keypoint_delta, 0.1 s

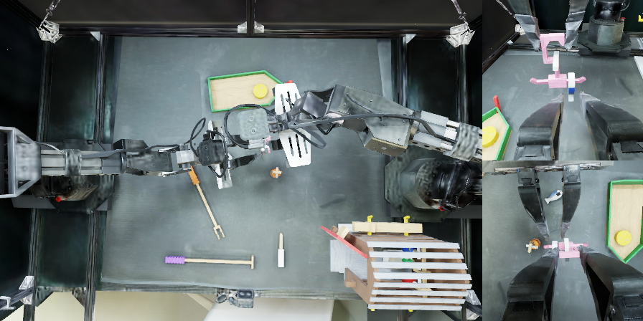R 44 637 97, -42 91 -6, -16 0 99, 20. L 27 702 78, 97 19 16, 16 -1 -99, 16. Camera 870, -2 100 7, 100 2 0

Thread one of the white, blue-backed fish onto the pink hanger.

R500500500497500519503500481 L489499498501500496500500504
